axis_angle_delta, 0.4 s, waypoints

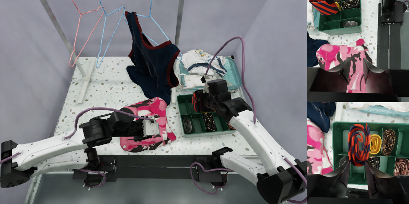R 258 -227 170, 63 10 -77, 15 -99 -1, 37. L 111 13 202, 17 -85 -50, -98 -9 -17, 30. Camera -107 12 854, 48 0 -87, 0 -100 0

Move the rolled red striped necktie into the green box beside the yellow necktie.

right position: 0.5 0.1 -0.4; rotation: 0.05 -0.77 -0.64 4.1; gripper: 0.0
left position: 0.0 0.0 0.0; rotation: -0.57 -0.48 0.67 0.1; gripper: 3.0
